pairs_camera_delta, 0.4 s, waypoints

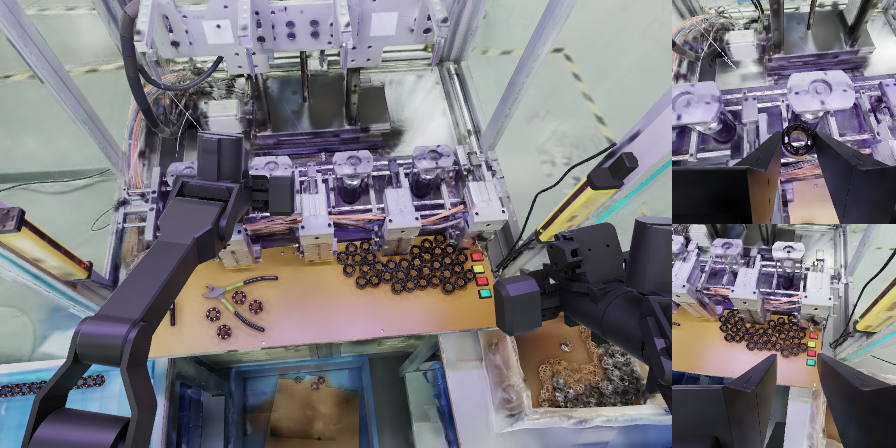R 261 63 556, -15 -21 97, 97 -19 11, 29. L -158 -64 744, 0 -27 96, 100 2 1, 21. Camera 832, 1 -45 -89

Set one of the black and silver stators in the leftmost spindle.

R: position x=+0 y=+0 z=+0 rotation rx=+0.0 ry=+0.0 rz=+0.1 grip=+2 | L: position x=-120 y=-22 z=+8 rotation rx=-1.0 ry=-2.8 rz=-5.8 grip=-6
